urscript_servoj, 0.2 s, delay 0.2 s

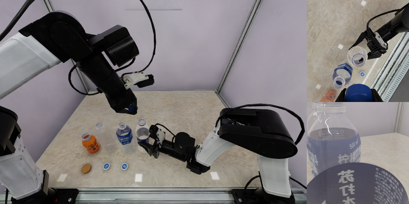R joints 65 121 39 81 -1 -2, 205 51 112, 41 91 -3, 91 -41 2, 56. L joints -60 103 128 -92 0 -1, 186 76 316, 18 -32 -93, -86 -51 1, 29. Camera -86 2 574, 76 0 -65, 0 -100 0
servoj([1.1423, 2.1161, 0.6842, 1.4081, -0.0123, -0.0291]) # right
rq_move(103) # right
servoj([-1.0415, 1.8039, 2.2283, -1.6110, 0.0084, -0.0095]) # left
rq_move(175) # left

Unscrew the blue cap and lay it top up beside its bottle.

servoj([1.1329, 2.1439, 0.6630, 1.4250, -0.0051, -0.0057]) # right
rq_move(62) # right
servoj([-1.0415, 1.8066, 2.2374, -1.6196, 0.0084, -0.0153]) # left
rq_move(210) # left
